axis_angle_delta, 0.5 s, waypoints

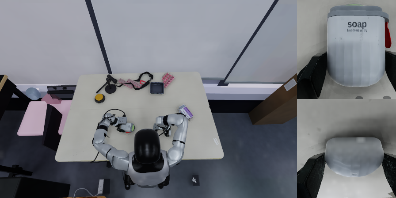R 237 -159 17, -5 -30 -95, 98 -18 0, 68. L 286 153 23, -12 -59 -80, -99 17 3, 67. Camera -159 8 1133, 52 -3 -85, -6 -100 0

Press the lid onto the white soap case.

right position: 0.6 4.9 2.3; rotation: 0.98 -0.18 0.00 18.8; gripper: 2.7
left position: 0.0 0.0 0.0; rotation: 0.70 -0.66 -0.27 0.1; gripper: 2.6
